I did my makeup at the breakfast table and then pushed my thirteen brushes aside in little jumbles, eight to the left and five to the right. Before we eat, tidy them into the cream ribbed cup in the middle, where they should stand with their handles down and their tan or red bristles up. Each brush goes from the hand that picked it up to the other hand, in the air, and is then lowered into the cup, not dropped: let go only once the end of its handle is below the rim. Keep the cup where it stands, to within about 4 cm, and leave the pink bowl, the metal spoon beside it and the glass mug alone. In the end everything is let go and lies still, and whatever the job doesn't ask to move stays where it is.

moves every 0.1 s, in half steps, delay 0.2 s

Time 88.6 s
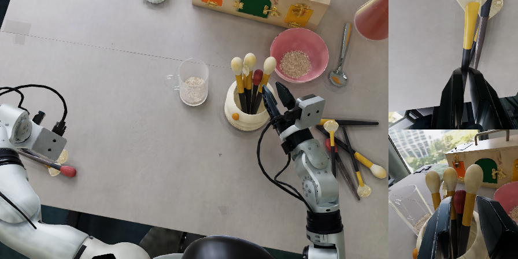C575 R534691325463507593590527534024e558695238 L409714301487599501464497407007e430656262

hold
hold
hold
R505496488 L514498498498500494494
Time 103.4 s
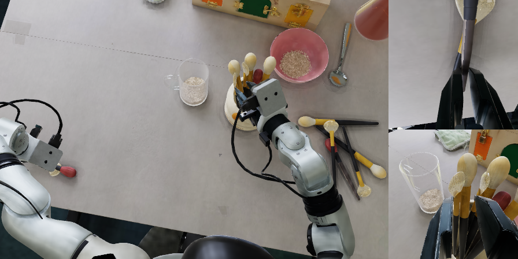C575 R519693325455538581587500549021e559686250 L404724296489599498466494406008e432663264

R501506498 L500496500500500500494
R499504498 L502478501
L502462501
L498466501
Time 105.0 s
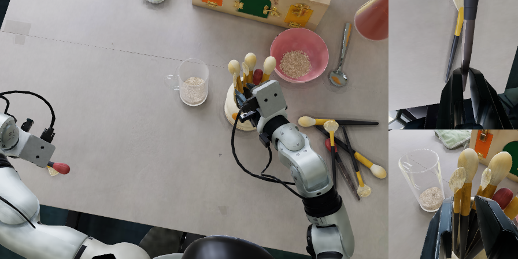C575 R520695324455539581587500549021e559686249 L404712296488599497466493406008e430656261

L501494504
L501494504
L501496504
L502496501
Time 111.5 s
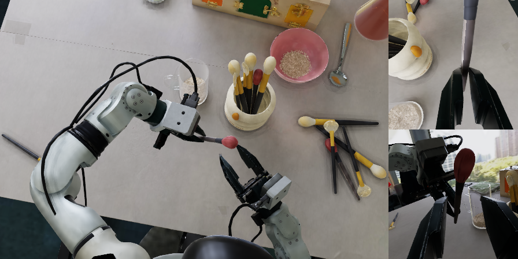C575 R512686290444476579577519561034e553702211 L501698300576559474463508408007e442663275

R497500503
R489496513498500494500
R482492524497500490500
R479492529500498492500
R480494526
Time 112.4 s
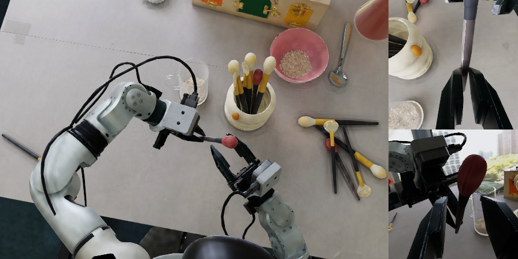C575 R507684295441479578577517562034e552702217 L501698300576559475463508408007e442663275

R499500504499502498467
R499498502501502498467
R499496502501500498481
R501496502503500497491
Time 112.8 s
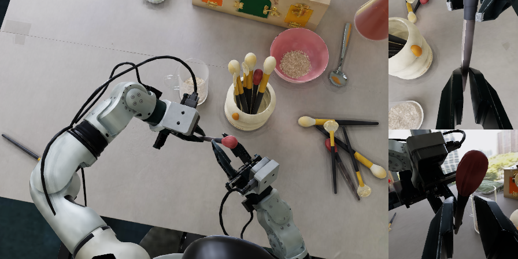C575 R506685296442480579577518561010e552703218 L501698300577559475463508407007e442663275

R501496502501500498491
R502498501501502498491
L499502498498502501533
L500500500500502500533
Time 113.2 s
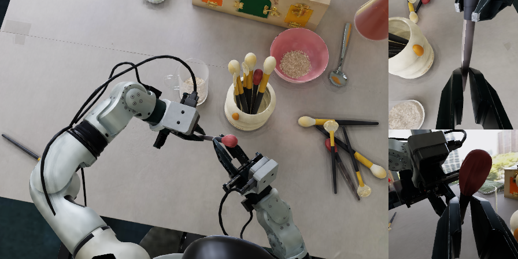C575 R506685296441480579577517562010e552703219 L501698300577559476464509407007e442663275

L497498503500500500524
L493494504500500500506
L485486506
L478480510
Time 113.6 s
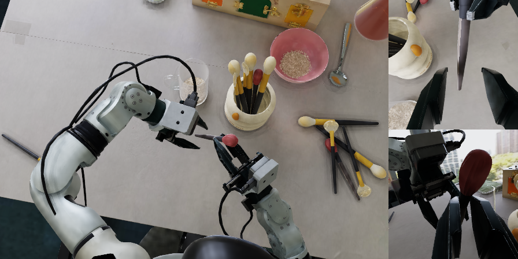C575 R507685296442480579578516561010e552703219 L500698300576560474462507408039e441663275

R502496501 L466478512502500501500
R507494504 L453480511505500505500
R523482514499500496491 L435490505508500514500
R538472525496500493491 L425502500510502520500
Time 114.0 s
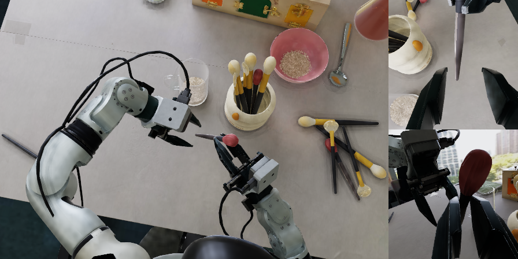C575 R507684296442480579578515561010e553702220 L495695301575561474462507408039e440661273

R545466529496502493491 L422512497511504524500
R546464533490506492492 L420520495511504526500
R547462537486508494491 L416522496512504528500
R549458541481510493492 L414524495512504530500
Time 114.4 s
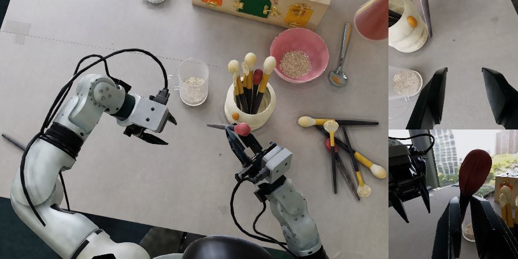C575 R514677302443484580580512559010e558699226 L480695301565573479460509409039e435657269

R535476530484506496491 L439520496508502521500
R526490526480508495492 L437520497508500521500
R520496528474510497491 L427522497508500523500
R522496533469512494491 L410524498510500528500
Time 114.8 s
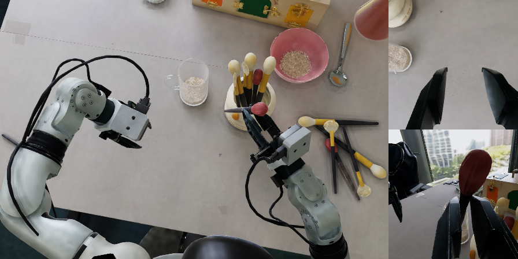C575 R520671308446494584583514554010e561695235 L469698300555582482457509410039e433654265

R517502522477508498492 L437518497508500521500
R521512523476506496491 L435518497508500523500
R524514529474508495491 L424520496509500525500
R526510534469508494492 L410524498510500528500
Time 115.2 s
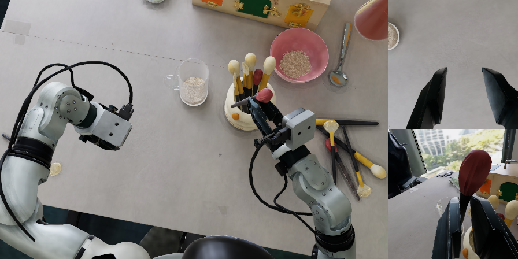C575 R522670312450507586586518548010e561691242 L458700300544589487455509411039e431652262

R523512525476506496492 L433518498506500521500
R526516526476504496492 L433518498506498523500
R533516530475506492492 L422520497509498525500
R542516538473508491492 L405524495510498530500
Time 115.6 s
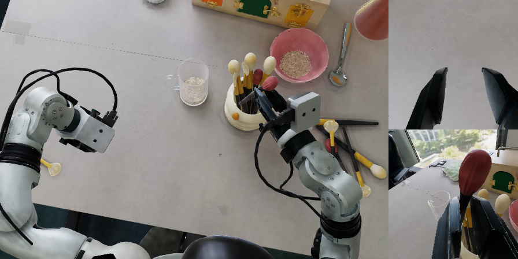C575 R525672316453519586588521543010e562687247 L448702300534594491453509412039e430651260

R532516526478506494492 L430518494506498521500
R526514518482504497492 L428516495506498523500
R518508514487500497492 L417518494507498525500
R521504515489500497492 L402520492509498531500
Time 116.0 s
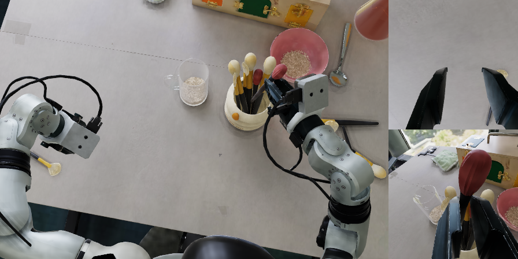C575 R531674322458533584591521537010e563681251 L435705300520598498452508413039e429650258

R516504512491502498492 L425516492504498524500
R510502508 L425514492504498524500
R505498505 L419514491505498526500
R505494503 L414516489506500528500
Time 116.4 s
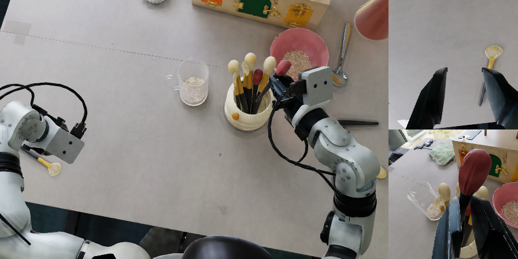C575 R532676323458537583591522536010e564679252 L424707300508600504450508414039e429650258

R505492503 L424514488503500524500
R503492503 L434514487501500520500
R505494503 L442512487500498516500
R502498501 L450510485498498515500
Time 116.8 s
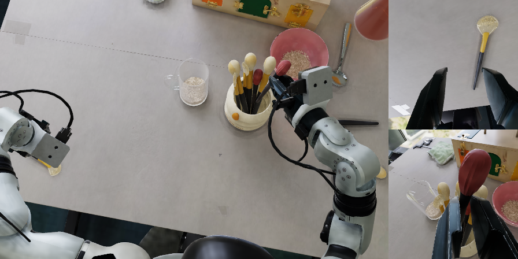C575 R533675323458537583591522536010e564679252 L415708301498600509448506415039e429651258

L456508485497498513500
L461508486497498513500
L465508485497498511500
L465508485497496511500
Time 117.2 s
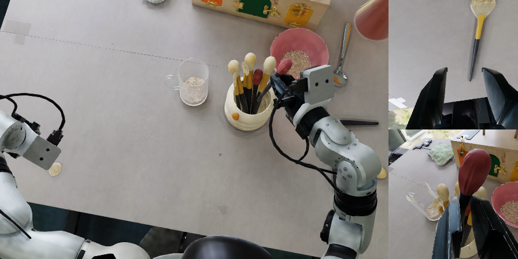C575 R533675323459537583591522536010e564679252 L409709301492599511447505415039e429652258

L465508485496496509500
L469508486496498509500
L473506485496498509500
L477504486496498507500
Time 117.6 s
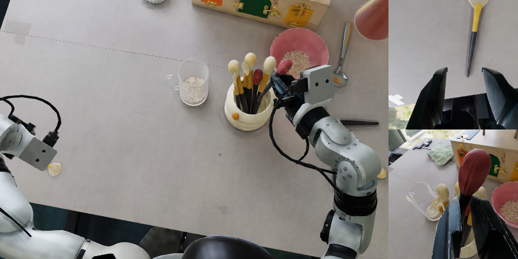C575 R533675323459537583591522536010e564679252 L407710301490599512447505415039e429652258

L481504483495496505500
L479502483495496505500
L484502486495496505500
L481502484495496505500
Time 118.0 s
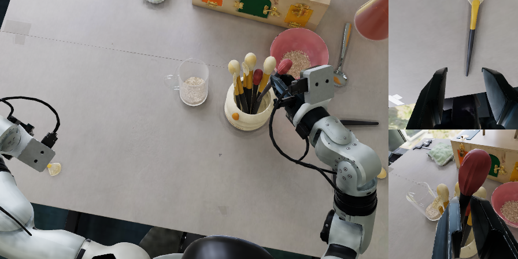C575 R533675323459537583591522536010e564679252 L406710301489599512446504416039e429652259

L486502487495496505500
L489500491
L495500495
hold
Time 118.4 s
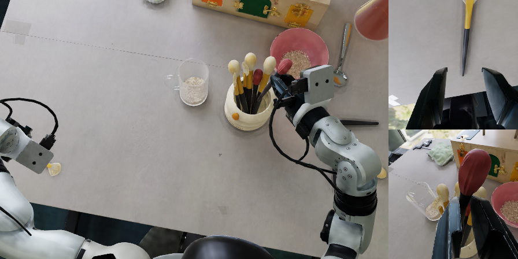C575 R533675323459537583591522536010e564679252 L405710299487599510448502415039e429652258

hold
hold
hold
R500508500 L498502501501500502485
R499516498 L496504501499500502485
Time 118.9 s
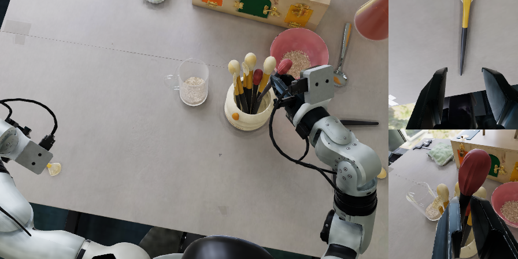C575 R533675323459537583591522536010e564679252 L404710299487599510448502415039e429652258

R497536497 L493524504499500504491
R494554493 L491542507498500507500
R494560493 L491556507
R492558494 L489560505
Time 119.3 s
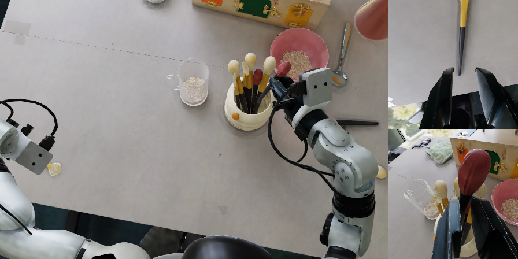C575 R533682322459538583591522535010e564682249 L404715299484598509448499415025e430655260

R492558494 L488552501
R490558494 L488542501
R490552494 L489528499
R493546496 L494520500
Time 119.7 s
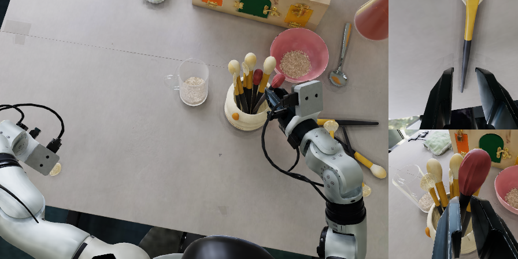C575 R532691322459538583591522535010e564687245 L403724300483598509448499415025e431661263

R495536495502498499514 L498508499
R497528497502498499513 L500504500
R497518497500500500509 L504504501500502500476
R499512496 L501502502500500500476
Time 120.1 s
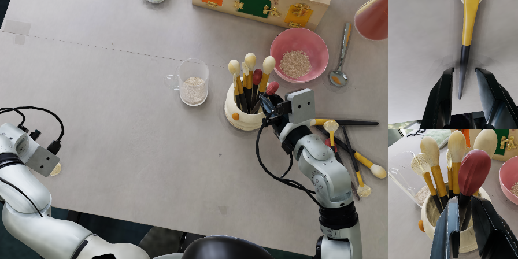C575 R531697321458536583591521536021e563689243 L402726300483598509448498415018e432663264

R499508496 L502504501500500500489
R499508496 L504504501500502500495
R499508496 L504502501499502498495
R499508496 L504500501499502498495
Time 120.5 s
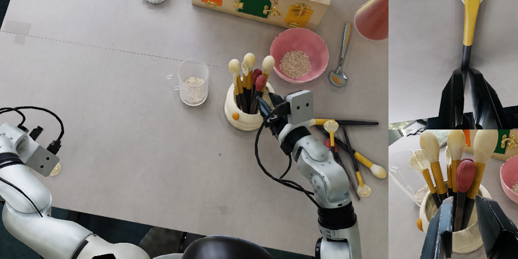C575 R531698321459537583591521536021e563690242 L401726300482598509448498414007e432663264

R499504498 L502482499
L502464499
L500466500
L504468505
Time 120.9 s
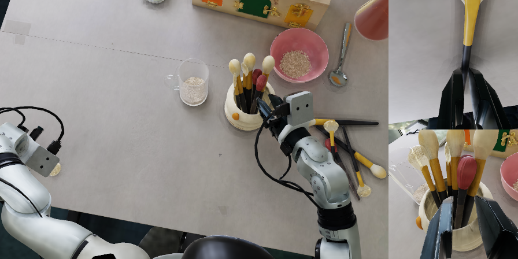C575 R531698321459537583591522535021e563690242 L401723299482598508447497415007e431661263

L504468505
L502464506
L503470503
L503476503
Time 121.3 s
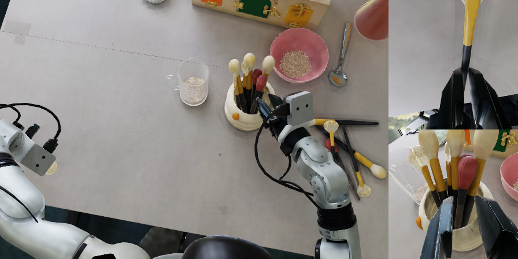C575 R531699321459537583591522535021e563690242 L402718299483598508447497415007e430658262

L504478505
L502480506
L501478504
L499476504
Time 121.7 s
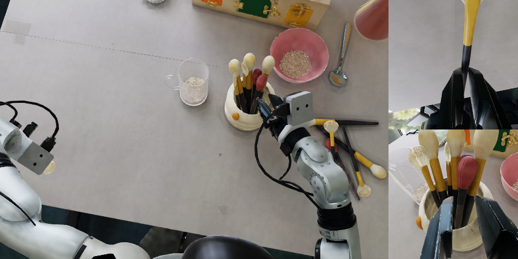C575 R531699321459537583591522535021e563690242 L402716299483598508447497415007e430657262

L501482504
L502488506
L499492504
L499494502
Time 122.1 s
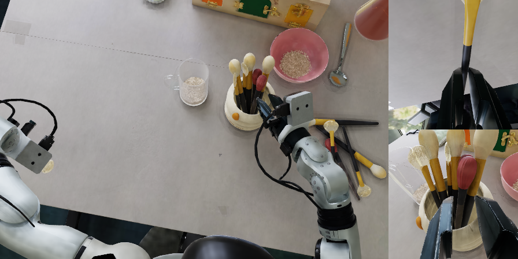C575 R531699321459537583591522535021e563690242 L402714300483598508447498415007e430656261

L501494504
L502496506
L499496502
L499496502
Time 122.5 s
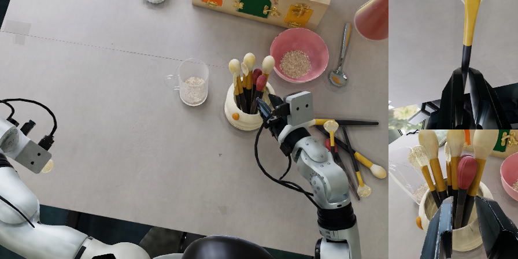C575 R531699321459537583591522535021e563690242 L402713300483598508447498415007e430655261

hold
hold
hold
hold
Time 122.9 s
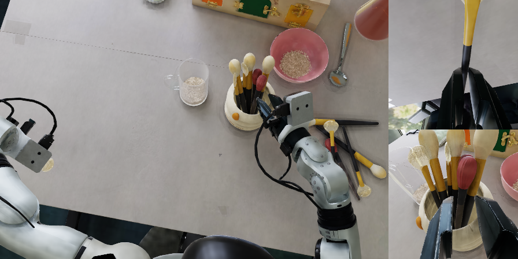C575 R531699321459537583591522535021e563690241 L402713300483598509447499415007e430655261

R504494491 L518500499497500497495
R509488481 L537502500493502491495
R515478471 L565504503491506482495
R518472466502500501500 L580506505489508476495
R519468464 L589504508489508474495
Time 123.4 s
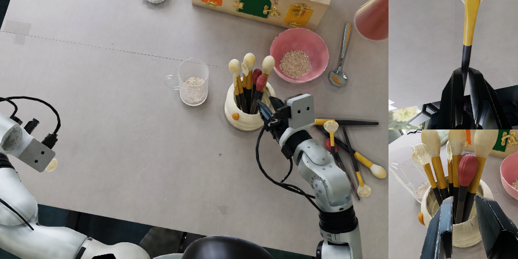C575 R532697318459537583591521535021e564690240 L407713300487599505447498415007e430655261

R512478476 L564502505493506481495
R502484479507496504500 L566500507493504481495
R497492480514494505500 L574496506492506479495
R496488476520492505500 L589494507491506474495
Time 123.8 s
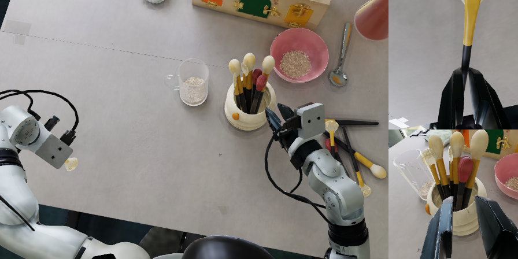C575 R534694313458535584591521537021e566691236 L418713300499600500444499417007e430655261

R496486487517496502500 L570496506492506479495
R489492482518494503513 L570492506492504479495
R482498478522492506513 L578488505492504477495
R474502472527490507508 L595486505491504474495
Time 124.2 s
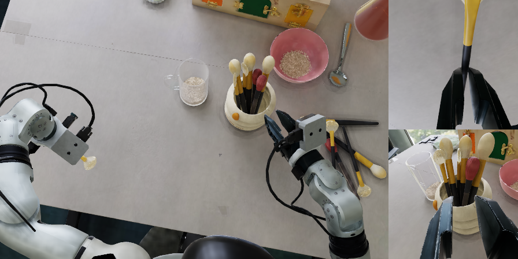C575 R533692309454526585588520542027e567693230 L429712300510599494442500418007e431655262

R481496483522492504500 L570490506495504481495
R475494478522492504500 L569486504495504481495
R471498469524492506500 L577482501494504477495
R464502460527490507500 L594478503493504473495
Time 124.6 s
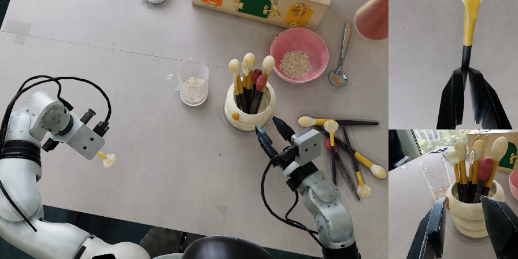C575 R529693304448511585585518550034e564696222 L442710301522597488442503418007e432655264

R472496473522492504500 L571484503494504479495
R470494473521492502500 L573482501494504479495
R468500467522492504500 L579478499494504479495
R462502461526490505500 L595472497493504475495
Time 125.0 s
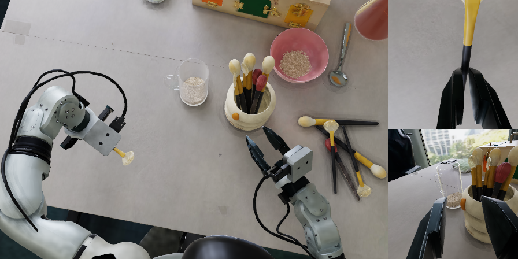C575 R524693299444497583582513556034e561699217 L453708300533593483443505418007e433656265

R472500473520492505500 L570478497495504481495
R472500473519492503500 L569480495495504481495
R469500469520490505500 L579478495494504477495
R463500463524490506500 L595472492493504473495
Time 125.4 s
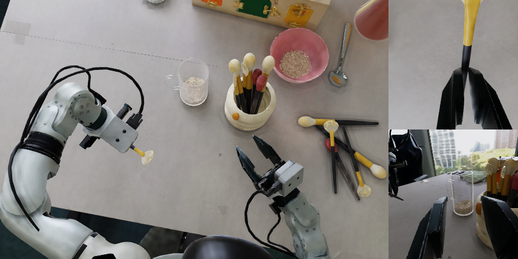C575 R519692294441486579579508560034e557700214 L463706299541589479443507418007e434656267

R474500472518492505500 L572478497495502481495
R474500474518492505500 L571478495495502481495
R472498473520490505500 L579478493494504479495
R466498468524490506500 L594476488491504474495
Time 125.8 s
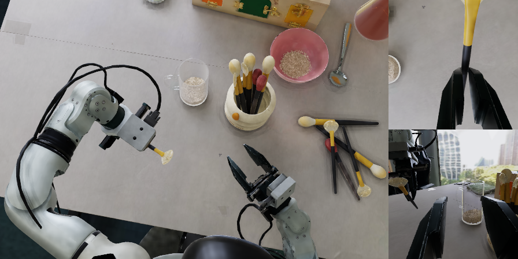C575 R515691290438474574576501565034e554702212 L474703298550583474444508418007e435658269

R475500476516492504500 L571480493495504481495
R481502483509494504500 L564480493495502483495
R486504485505496503500 L562482493495502483495
R486504487505496503500 L566482490495504481495
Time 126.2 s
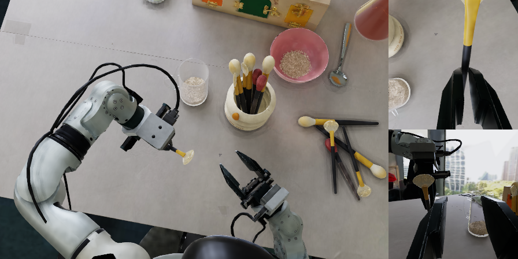C575 R511690286436464568574495568034e551702212 L486702296558576469445509417007e438660272

R487504489 L556482493496504485495
R489504491502496501500 L548482495498504486495
R490504492 L543484497499502488495
R492504494 L531486498501504489495e511492509
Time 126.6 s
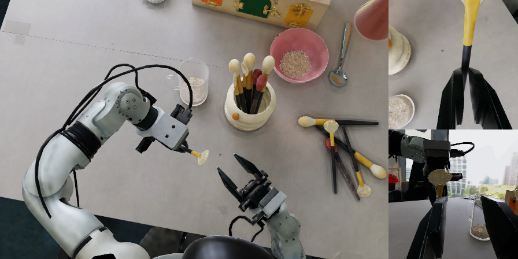C575 R510690285435461566573493568034e550703212 L494701295563569465445508417007e440661274

R492502494 L529484498502504491495e510492508
R492502494 L528488494500504492495
R493502496 L528492494498504492495
R495504495 L529490494499504490495
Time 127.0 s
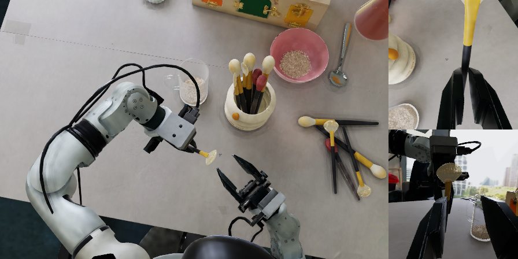C575 R510690285435461565572493569034e550703212 L497700294565567465445509417007e442661275

R497502497 L528490496499504490495
L524488496500502492495
L518490497500502494495
L514490498
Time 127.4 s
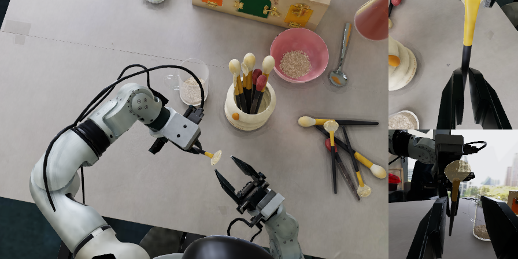C575 R509691284434461565572493569034e550703212 L500700294567565463445509417007e442661276

L512490499503504495495
L512490499503504495495
L512490499503504495495
L510490499
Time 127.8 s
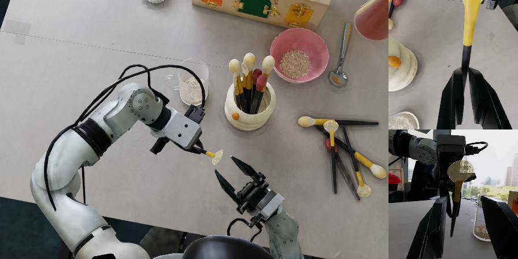C575 R509691284434461565572493569034e550703212 L500700294567565463446509417007e443662276

L508492500
L506494498
L504496499
hold
